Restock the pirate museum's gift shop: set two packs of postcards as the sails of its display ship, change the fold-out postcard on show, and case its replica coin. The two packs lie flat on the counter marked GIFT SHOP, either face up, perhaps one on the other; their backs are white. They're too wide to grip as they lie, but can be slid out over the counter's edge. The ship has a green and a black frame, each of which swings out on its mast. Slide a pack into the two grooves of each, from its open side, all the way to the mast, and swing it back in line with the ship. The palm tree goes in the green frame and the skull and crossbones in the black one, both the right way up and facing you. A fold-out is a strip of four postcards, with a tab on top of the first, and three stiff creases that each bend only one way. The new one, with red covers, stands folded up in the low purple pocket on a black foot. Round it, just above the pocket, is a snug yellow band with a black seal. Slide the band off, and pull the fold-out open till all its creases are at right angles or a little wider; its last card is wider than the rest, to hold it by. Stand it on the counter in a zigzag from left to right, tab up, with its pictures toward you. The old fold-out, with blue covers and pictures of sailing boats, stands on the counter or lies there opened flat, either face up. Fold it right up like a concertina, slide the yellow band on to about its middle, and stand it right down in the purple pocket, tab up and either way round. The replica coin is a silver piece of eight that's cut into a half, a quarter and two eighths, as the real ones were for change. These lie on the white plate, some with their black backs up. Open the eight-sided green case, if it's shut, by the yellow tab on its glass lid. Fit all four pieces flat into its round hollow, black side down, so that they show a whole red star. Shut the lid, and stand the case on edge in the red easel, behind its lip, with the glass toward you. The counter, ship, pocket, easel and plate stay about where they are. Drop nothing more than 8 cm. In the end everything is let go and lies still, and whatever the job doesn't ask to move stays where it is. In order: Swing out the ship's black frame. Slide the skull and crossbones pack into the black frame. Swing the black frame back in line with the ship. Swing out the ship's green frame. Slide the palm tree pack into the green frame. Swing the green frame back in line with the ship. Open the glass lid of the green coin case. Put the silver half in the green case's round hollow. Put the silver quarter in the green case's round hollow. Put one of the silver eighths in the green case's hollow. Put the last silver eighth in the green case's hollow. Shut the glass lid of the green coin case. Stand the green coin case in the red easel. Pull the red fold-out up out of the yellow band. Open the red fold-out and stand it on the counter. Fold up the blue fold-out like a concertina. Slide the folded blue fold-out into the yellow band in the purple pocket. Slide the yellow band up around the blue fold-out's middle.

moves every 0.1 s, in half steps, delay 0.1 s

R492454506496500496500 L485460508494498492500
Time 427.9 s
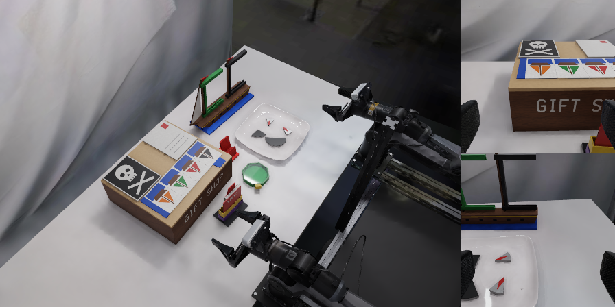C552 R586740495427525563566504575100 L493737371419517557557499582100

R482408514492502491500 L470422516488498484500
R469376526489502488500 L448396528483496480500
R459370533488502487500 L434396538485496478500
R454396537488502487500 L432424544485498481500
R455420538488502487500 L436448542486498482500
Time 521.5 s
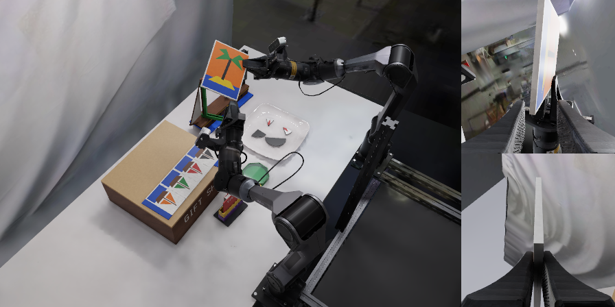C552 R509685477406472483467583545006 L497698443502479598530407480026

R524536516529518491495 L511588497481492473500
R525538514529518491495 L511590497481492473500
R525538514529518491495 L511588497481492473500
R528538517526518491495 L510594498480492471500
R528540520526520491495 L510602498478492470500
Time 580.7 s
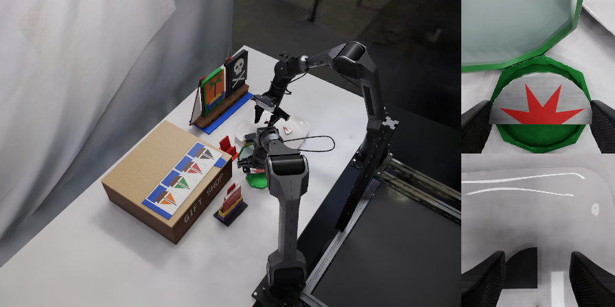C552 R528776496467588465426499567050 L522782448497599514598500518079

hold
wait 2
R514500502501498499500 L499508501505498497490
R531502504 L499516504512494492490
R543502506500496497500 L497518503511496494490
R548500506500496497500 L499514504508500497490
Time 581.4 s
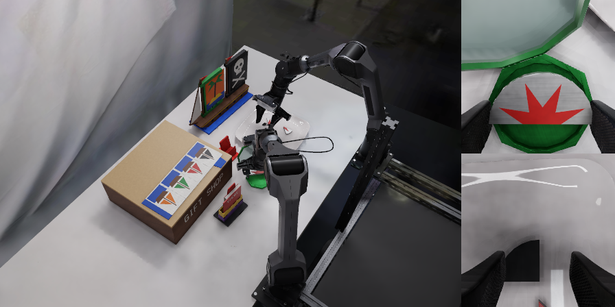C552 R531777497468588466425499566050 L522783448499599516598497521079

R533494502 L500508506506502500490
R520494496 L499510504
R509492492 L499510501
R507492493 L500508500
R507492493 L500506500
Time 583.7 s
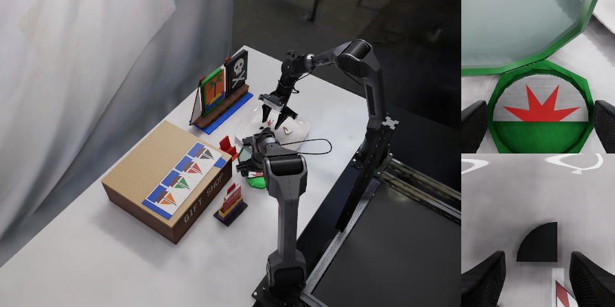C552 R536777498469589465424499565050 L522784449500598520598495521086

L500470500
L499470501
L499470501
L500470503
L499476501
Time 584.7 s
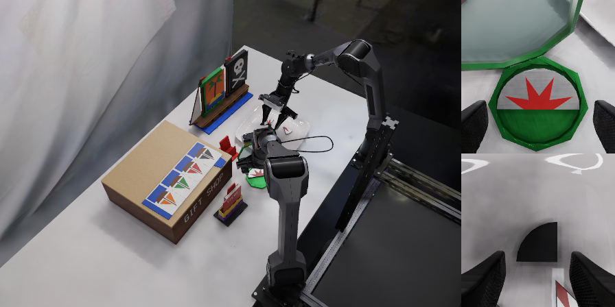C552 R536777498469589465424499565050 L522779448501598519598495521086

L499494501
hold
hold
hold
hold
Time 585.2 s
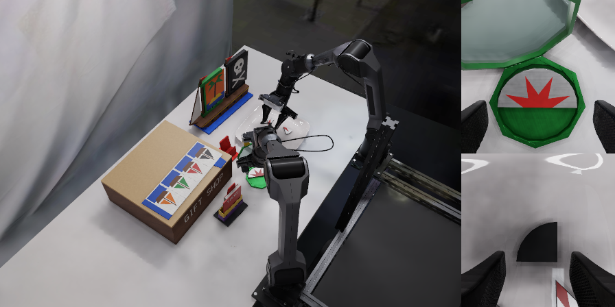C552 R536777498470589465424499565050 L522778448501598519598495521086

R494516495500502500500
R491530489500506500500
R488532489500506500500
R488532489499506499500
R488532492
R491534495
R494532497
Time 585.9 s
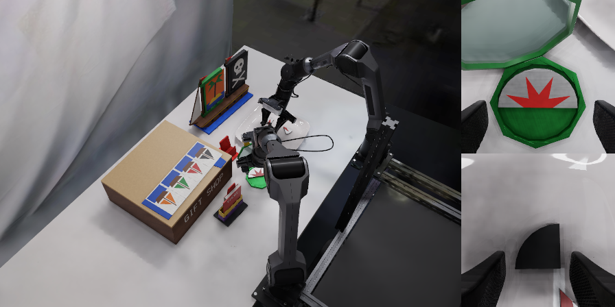C552 R535781497469589466426500567050 L522778448501598519598495521086

R496528496
R496520496
R496514496
R496512496
R496512496
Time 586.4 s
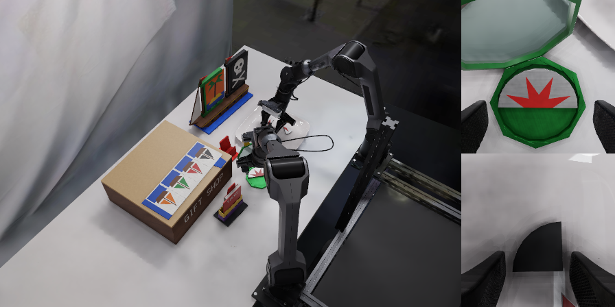C552 R535784497469589466426500567050 L522778448501598519598495521086

R496510496
R496510496
R497508497
R497506500500502500479
R497502500500500500479
R500500500500500500490
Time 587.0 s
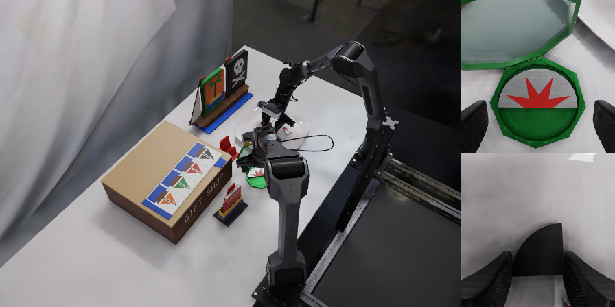C552 R535785497469589466426500568039 L522778448501598519598495521086

R500500500500500500491
R500500500500500500491
R500500500500500500491
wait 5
R500490500
R500480500
R500458500
R501438499
R500446500
R499464501
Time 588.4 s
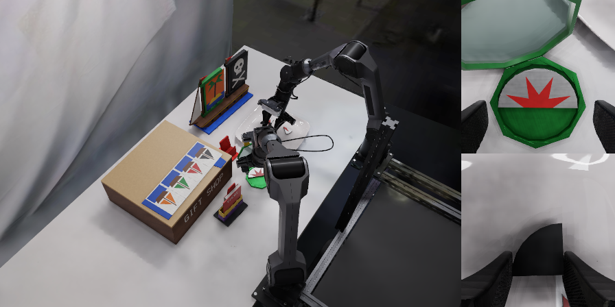C552 R535781496469589466427501568039 L522778448501598519598495521086

R500480503
R500484503
R497488503
R499492501
R499496501
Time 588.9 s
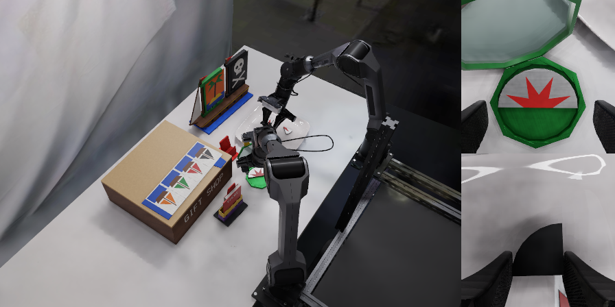C552 R535778496469589466426500568039 L522778448501598519598495521086

hold
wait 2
L500486494506512508500
L498474490512524516500
L495464488518534524500
L497460489521540527500
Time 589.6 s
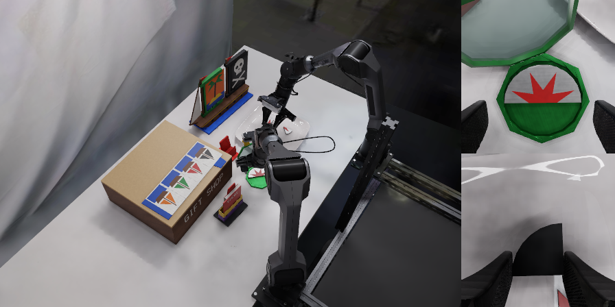C552 R534777496469589466426500568039 L521776447498598522599499516086

L498460490521540527500
L500460492523540526500
L501460493523540526500
L502460491521542527500
L504460493521540527500
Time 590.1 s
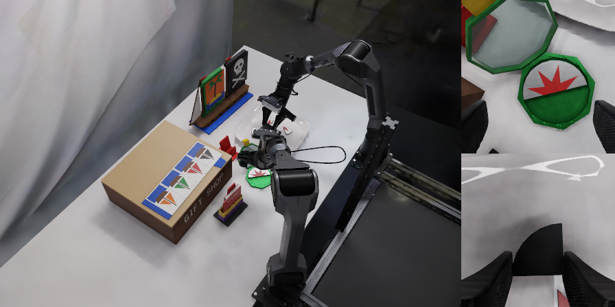C552 R534777496469589466426500568039 L520767444488592537598516491086

L504460493521540527500
L505460494521540527500
L505460494521540527500
R499474486495514503490 L510462495521540527500
R497446473489526503490 L510462495520540526500
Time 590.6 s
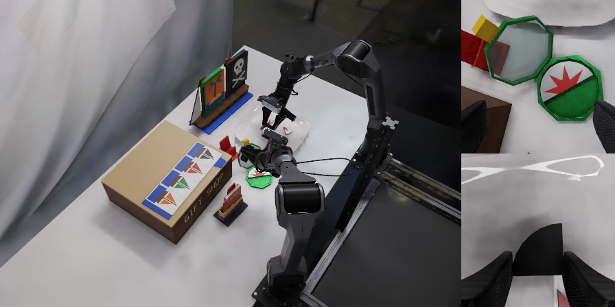C552 R534777496468589466427500568039 L520759442484584553588536469086

R499452475489526503490 L510472498515530519500
R498448466483530504490 L514472496517530517500
R499442459479534505490 L514472494518532519500
R499456465482528502490 L512478495514526515500
R498452460479530503490 L512476495514528518500
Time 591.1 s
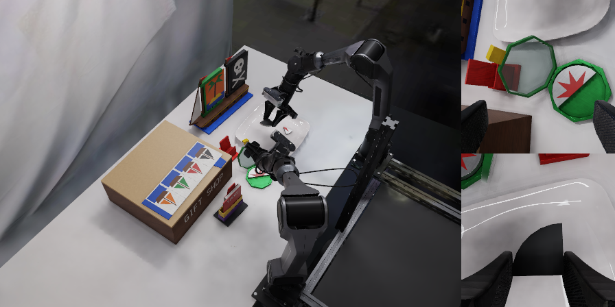C552 R534765491459585467441503581039 L523753441486575564574551456086

R500446455475534504490 L514470494517530520500
R500436446469538505490 L514466491520534526500
R500434443466538505490 L512462492521534527500
R501436442465538503490 L509460492524534530500
R501438442463536502490 L507460493524532533500
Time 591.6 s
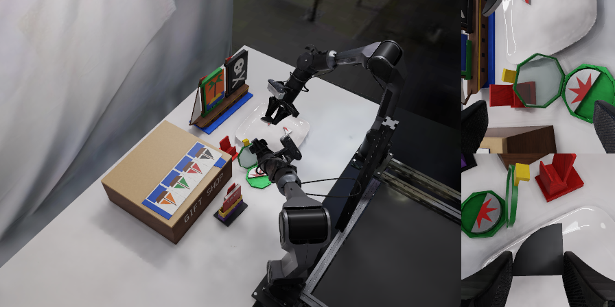C552 R533752483448578465461515591039 L525747439490566575554567448086

R501440442460534502490 L505460491524532533500
R501442442460534502490 L505458491524530533500
R501444442458532502490 L504456490525528535495
R502446443456530501490 L504456490526526537495
R502448443455528500490 L504456490526524537500
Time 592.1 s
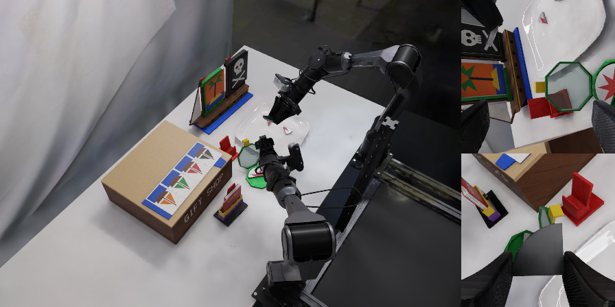C552 R534739472438567460482537591039 L526740437494551585525584451083

R502448443454526497490 L502456491527522535500
R501450445453524496490 L504454490526520534500
R501450445452522494490 L505454488525520535500
R503452446452520494490 L508454488525522538495
R503454446452518494490 L509456487525522538495
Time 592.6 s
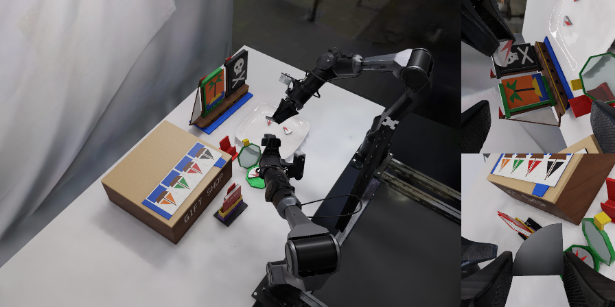C552 R534728461431555453498563577039 L527731435496536593496593464081

R501456448450516493490 L512456487525522538500
R501456448450514490490 L513458485525522538500
R503456449451512489490 L515458484525522541500
R503456449450510487490 L515460484525520541500
R501460450450508487490 L516460482523520540500
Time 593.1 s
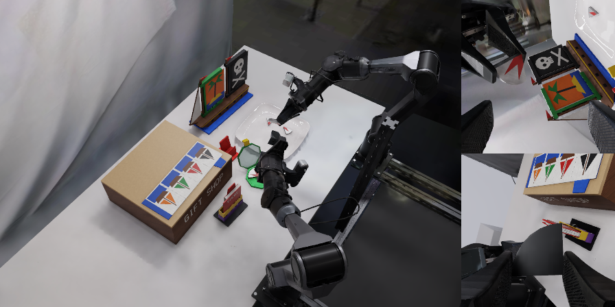C552 R534719451429542444509584553039 L529723433503520598465592482077

R500460452451506486490 L516462482523518540500
R500460452450506484490 L516464482522518541494
R500460452451504483490 L515466481522518541494
R500460452451502483490 L515466481522518541500
R499460453452500481490 L516468479521518543500
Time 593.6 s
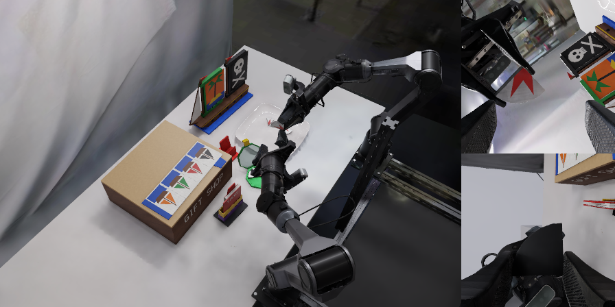C552 R534711441430530435520595522039 L530716430511508599439579500072

R497458455454500480490 L516470479521516543500
R496460459457498483490 L513474479519516541500
R496470472468498488490 L511480485514512529500
R495484485481500494490 L508480485515512532495
R494494495490500496490 L505476483516512536495
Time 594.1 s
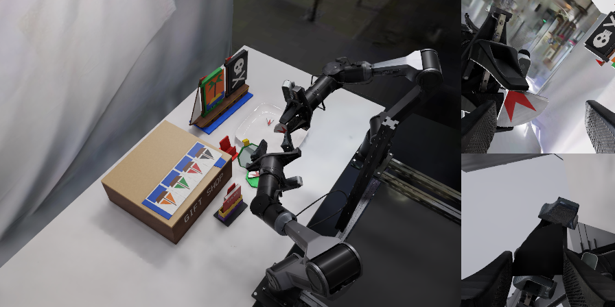C552 R535705433433519428531595497039 L532712426519501598421560515071

R493500499 L500472482519512541500
R493502502 L502476483518512540500
R493502502 L504482487513510530500
R493502502 L504488498510508522500
R494500500 L505492507506506514500
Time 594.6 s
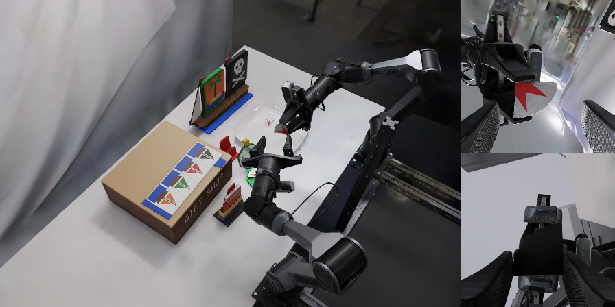C552 R534704433434518427532595495039 L531709423526498596411537525068

L504492514506504511500
L504494517505504510500
L504494514505502507500
L500496508
L497498506
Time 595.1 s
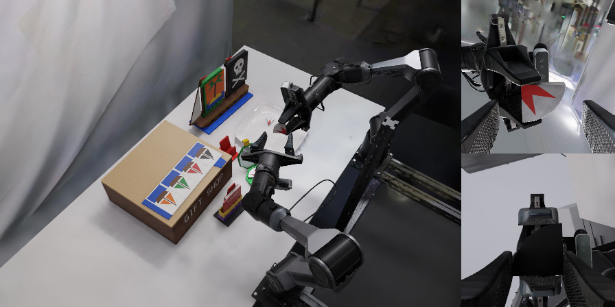C552 R534704433434518427532594494039 L532708425530498596409528529068

L496500504
L495500503
L493500505
L495500503
hold
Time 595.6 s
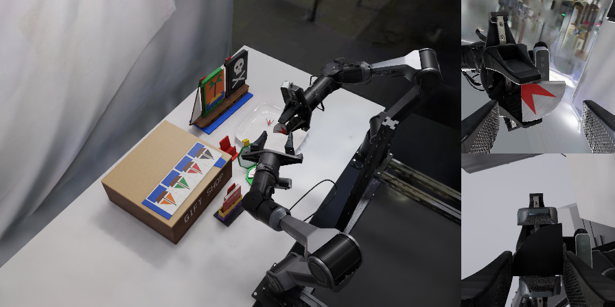C552 R534704433434518427532594494039 L532708426529497596408528529068

hold
hold
hold
L505502510
L505502518
L505502521
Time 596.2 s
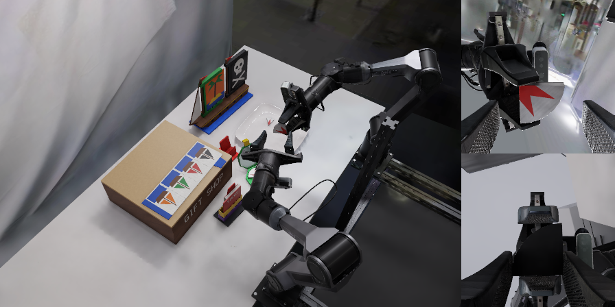C552 R534704433434518427532594494039 L532708427529497596409529529068

L502500518
L502498515
L502498515
L504498517
L504498514
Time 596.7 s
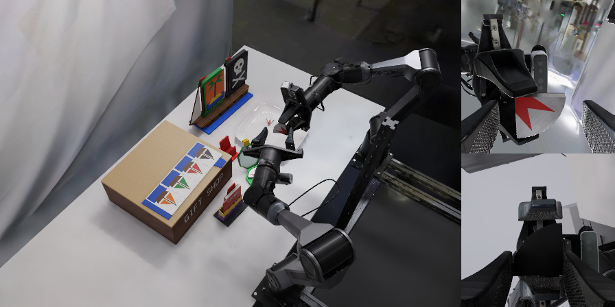C552 R534704433434518427532594494039 L533709430529497596409529528068

L503496508
L500496503
L500498500501500499479
L500498500501500499479
L500498500501500499490
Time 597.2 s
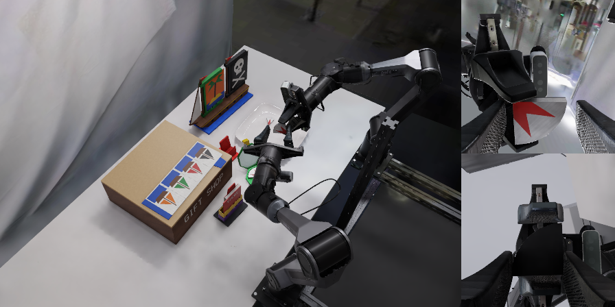C552 R534704433434518427532594494039 L533708432528497596408529528052

hold
hold
hold
L503500500500500500481
L503500500500500500481
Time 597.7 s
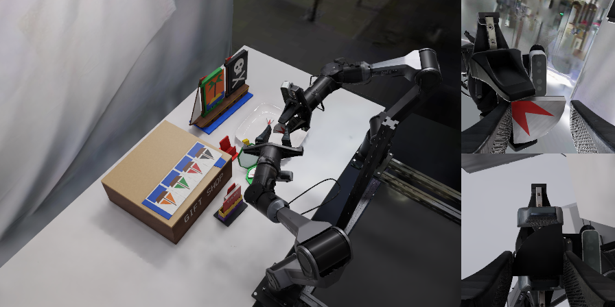C552 R534704433433518427532594494038 L533708432528496596408529528043

L499500499500500500489
L499500499500500500490
L500500500500500500490
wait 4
R500500500500500500514
R500500500500500500508
hold
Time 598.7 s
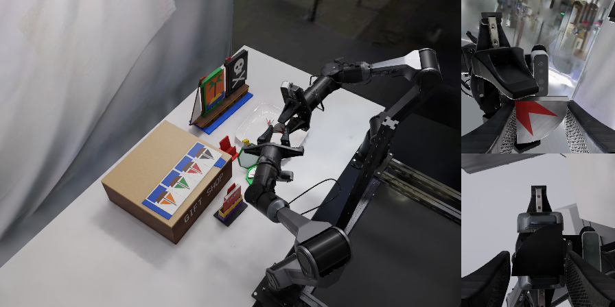C552 R534704433433518428532594494045 L533708432528496596409529528039

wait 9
R501500501
hold
R511500523503500500500 L496504486497498495490
R521502546506502500500 L494508473495496488490
R518518561523504499500 L500514479489494474490
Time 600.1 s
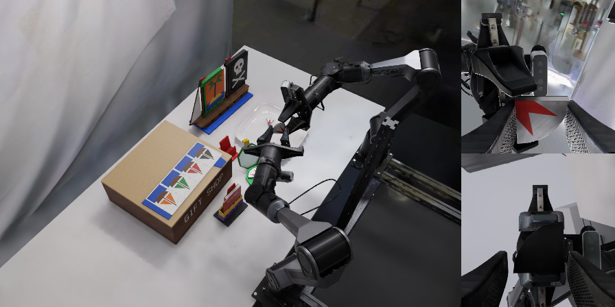C552 R534704434434518427532595494046 L533709431528497596409531527039

R514534566537504498500 L508516491484492467490
R507548568545506495500 L509520502479490460490
R501552571548506494500 L503522508479486457490
R501556574549504493500 L499524507479486457490
R497560578551504491500 L496526507479484457490
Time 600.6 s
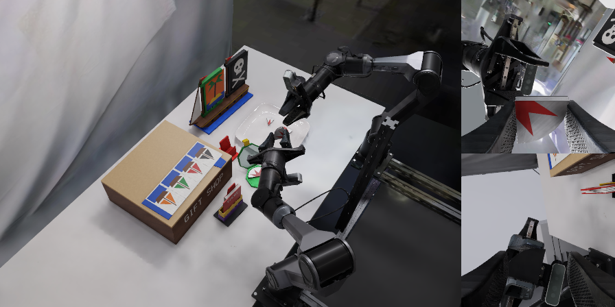C552 R536710447432535435533593516046 L534713430521503598418554517039

R496548558535502491500 L497518503485488468490
R496550561533502490500 L497518503486488471490
R495554568536502487500 L496518504485488468490
R496546561532502488500 L497516503487490472490
R497550567533502487500 L495518503486488471490
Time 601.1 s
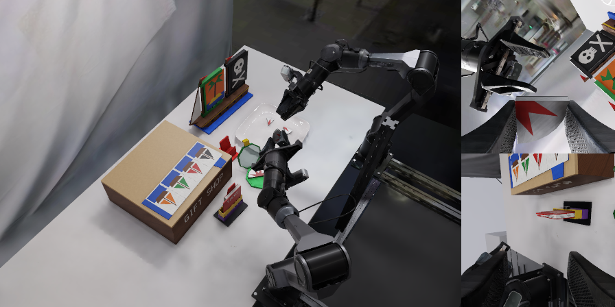C552 R536719458436554446538584539046 L534717432514510598431572503039

R498556574535502485500 L496522504484488470490
R498550568530502487500 L496518504486490474490
R500554569532500485500 L496518504486488474490
R497556575533498484500 L495520506484486470490
R497552570532498485500 L493518507486488474490
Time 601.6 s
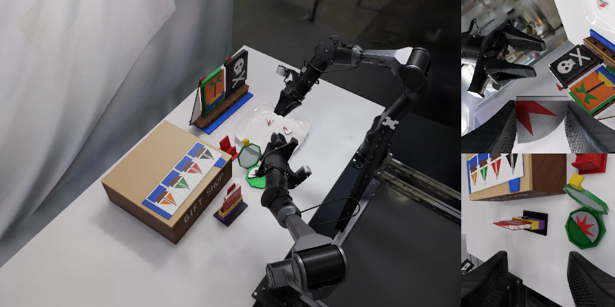C552 R536728468443570456544571556046 L533721433509518598445583490039

R498554574532496483500 L492520509486486471490
R500558578533494481500 L495522509484486470490
R500552572529496483500 L498520509486486474490
R503556572529494483504 L498522509484486473490
R501562574530492481500 L498526509483486471490
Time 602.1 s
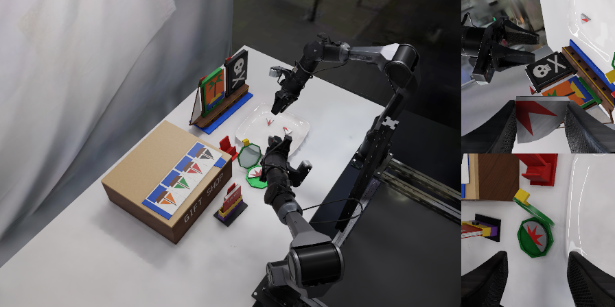C552 R536738480455583468548553570047 L532726434504527596463590476039

R501556568529492483500 L499522507484486473490
R501558571527490481500 L499524507484486473490
R500562572529488480500 L499526507483484471490
R498554565524490482500 L500522506483486474490
R501558565526488480500 L500522506483484474490
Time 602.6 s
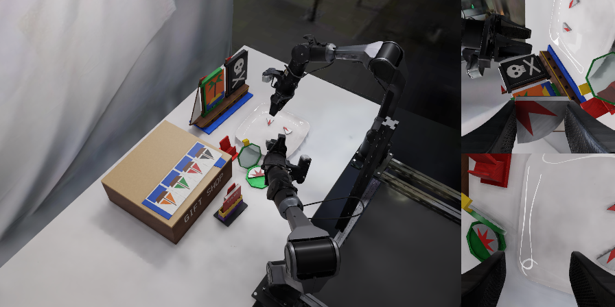C552 R536750491470593478547534582050 L531732435500538592483591462039

R498564565526484480500 L499524507481484473490
R498556557523484483500 L502522507485486478490
R498562557523482480500 L499522507483484477490
R496566555524480479500 L499524507483482477490
R496558547522482482500 L497520506486484480490
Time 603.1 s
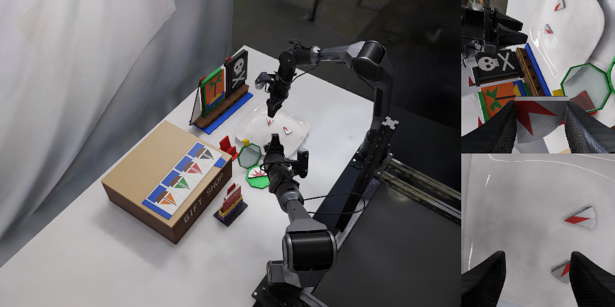C552 R536762501485598488541517590050 L530737436497549587504587451039

R498562547520480480500 L495522506486480480490
R496568550520478480500 L493522507483476477490
R494558543517480483500 L495518506486480480490
R496536529514488491500 L495520506485476478490
R497514519510494498500 L493526507483472474490
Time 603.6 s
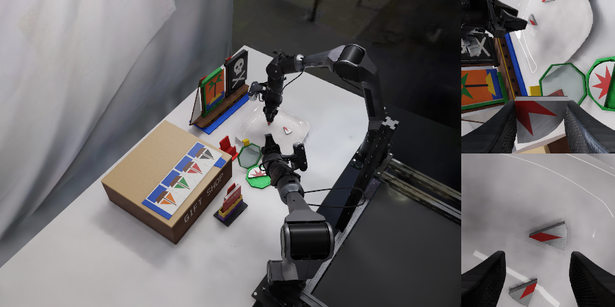C552 R536775508501600497529503596050 L529742438493559581523580444039

R496504513507498501500 L492530509481466473490
R495502512506500503500 L491532508480464471490
R496502510 L491532508479462473490
R496502510 L492530506479464476490
R498502509 L496532504480462474490
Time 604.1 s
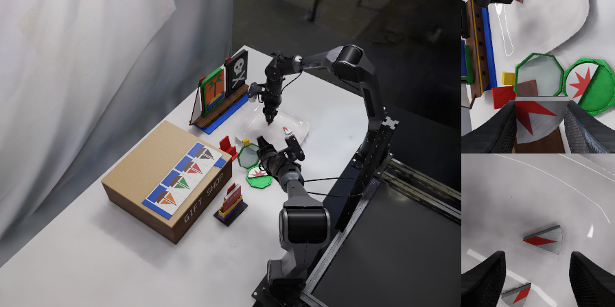C552 R535776509501600499527500596050 L526748440487571569550565443039

R499502504 L497534503480462474490
L499536504479462476490
L499536504479462476490
L502534504479460476490
L503534503479460476490
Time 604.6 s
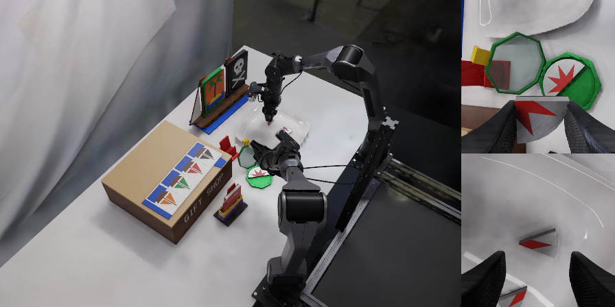C552 R535776510501600501527499596050 L525756441483583554574546451039

L504536501477460477490
L506536503477462477490
L506538503476460479490
L506538503478460480490
L506538500478460480490
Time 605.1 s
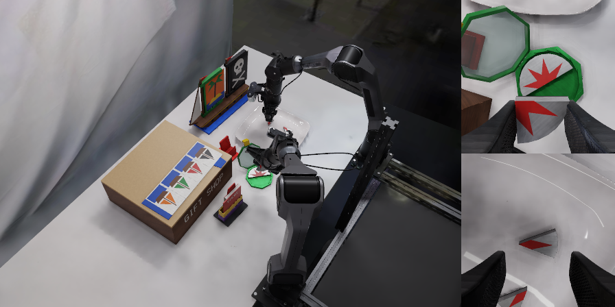C552 R535776510501600501527499596050 L525765442485592535591527468039

L506538500478460480490
L504538501476458482490
L504538501476458482490
L504536501476460482490
L504530501479466484490
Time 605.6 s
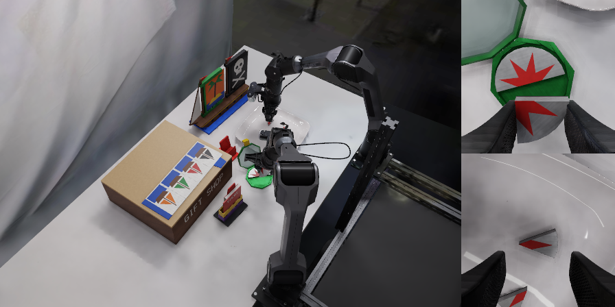C552 R535776510501600501527499596050 L527774443490598517599511492039

L504524498482472487490
L503512497488482492490
L500510497491484495490
L500510500491484495490
L500512500488484495490
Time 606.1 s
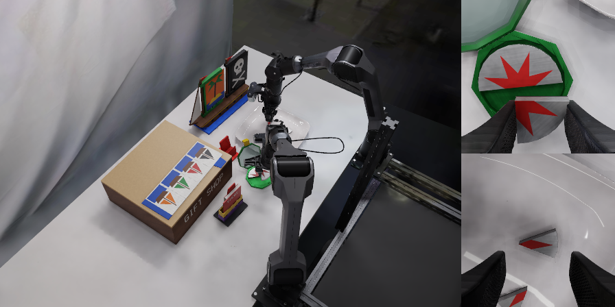C552 R535776510501600501527499596050 L527779444496600507600504507039

L501512499488484495490
L501512499488484495490
L500508497491486495490
L498502496494492497490
L498496496
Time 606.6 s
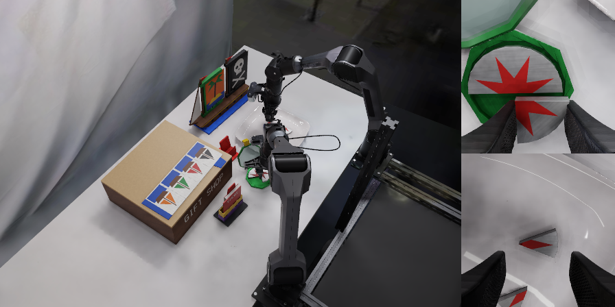C552 R535776510501600501527499596050 L528783444499600501599501516039

L498494496
L498494496
L498496496
L499496499
L497496500
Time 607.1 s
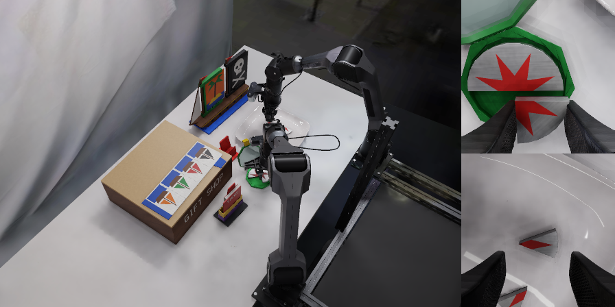C552 R535776510501600501527499596050 L528783444499600500598501517039

hold
hold
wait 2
R500518500 L500506494495502490490
R499536501 L497514489491504484490
R497538503500502500500 L498514490492504485490
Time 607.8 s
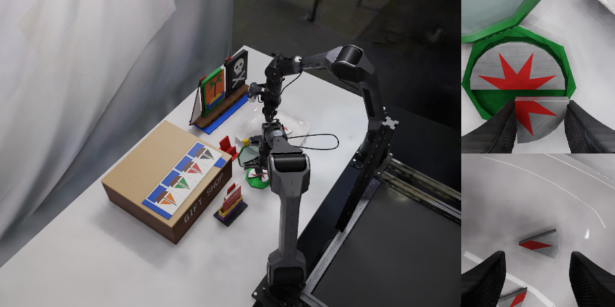C552 R535778510501600501528499596050 L527783444501600499598499518039

R497530503 L501514493494504492490
R496524502 L504514498
R496526502 L506518500
R497520500 L506516500
R499512501 L504512501
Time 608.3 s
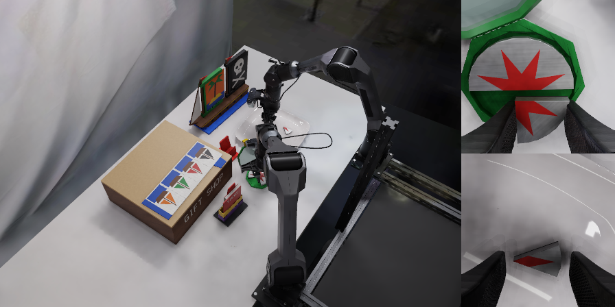C552 R535784510501600501528499596050 L526785442506600495598495519039

L504508501
L504508504
R499500501499500501485 L505508507
R499500501499500501485 L502506510
R499500499499500501483 L502502513
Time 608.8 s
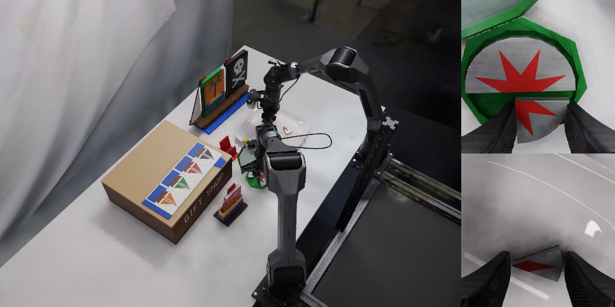C552 R535785510501600501528499596040 L527786442506600494598495518039

R499500499499500501487 L501500514
R499494499500500500488 L501502511
R499488499500500500488 L502502507
R499464499500500500488 L503502505
R500444500 L503500505
